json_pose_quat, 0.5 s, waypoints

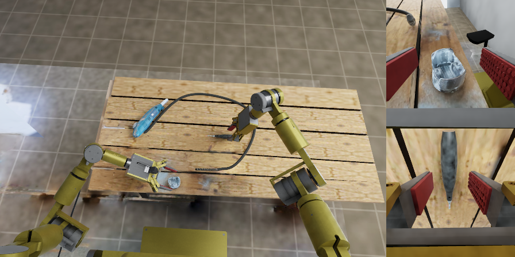R 614 -198 47, 0 34 -94, -100 0 0, 45. L 379 49 50, -16 -88 -46, -98 18 0, 75. Camera 62 -40 1196, 45 1 -90, 5 -100 1
{"right": {"position": [0.614, -0.198, 0.047], "rotation": [0.121, -0.698, 0.696, 0.121], "gripper": 0.045}, "left": {"position": [0.379, 0.049, 0.050], "rotation": [0.401, 0.545, -0.656, 0.335], "gripper": 0.075}}

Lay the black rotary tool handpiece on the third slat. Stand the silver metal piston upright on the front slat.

{"right": {"position": [0.615, -0.201, 0.073], "rotation": [0.125, -0.695, 0.697, 0.123], "gripper": 0.046}, "left": {"position": [0.381, 0.058, 0.071], "rotation": [0.401, 0.545, -0.654, 0.337], "gripper": 0.076}}
